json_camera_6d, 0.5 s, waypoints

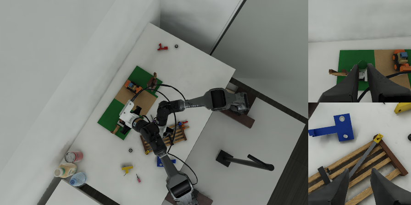R 23 187 1350, -12 71 69, -97 -22 6, 31. L -147 64 1197, -59 -25 77, 54 -83 15, 12. Camera 1440, 0 -17 -99
{"right": {"position": [0.023, 0.187, 1.350], "rotation": [-0.197, 0.664, -0.722, -0.973, -0.221, 0.062], "gripper": 0.031}, "left": {"position": [-0.147, 0.064, 1.197], "rotation": [-0.595, -0.506, -0.624, 0.542, -0.826, 0.153], "gripper": 0.012}}

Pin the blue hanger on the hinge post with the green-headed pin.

{"right": {"position": [0.037, 0.248, 1.337], "rotation": [-0.024, 0.616, -0.787, -0.999, -0.033, 0.005], "gripper": 0.031}, "left": {"position": [-0.147, 0.062, 1.197], "rotation": [-0.595, -0.506, -0.624, 0.542, -0.826, 0.153], "gripper": 0.000}}
